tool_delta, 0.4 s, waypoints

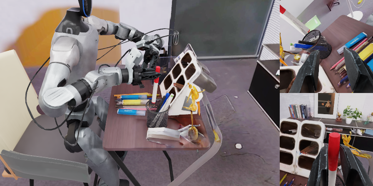R 57 414 722, 95 10 30, 31 -1 -95, 15. L 27 495 893, -28 35 -90, -75 50 43, 31. Camera 654, 0 57 82, 100 1 0

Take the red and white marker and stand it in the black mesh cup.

R497510507497497501485 L501498496501500500501
